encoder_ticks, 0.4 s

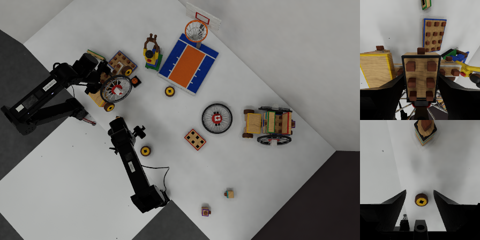R joints 72 99 79 -70 3 -14, 104 -6 70, -1 -1 -100, 100 -6 -1, 68. L joints -1 57 54 -63 9 -95, 223 271 142, 37 -16 -91, 93 7 36, 63. Camera 244 -179 1233, 8 7 -99, 71 -70 0
2869,3179,2950,1257,2079,1890,68,2042,2696,2666,1327,2151,970,63

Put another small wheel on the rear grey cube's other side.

2805,3011,2763,1278,2078,2123,68,2042,2695,2666,1327,2151,970,22
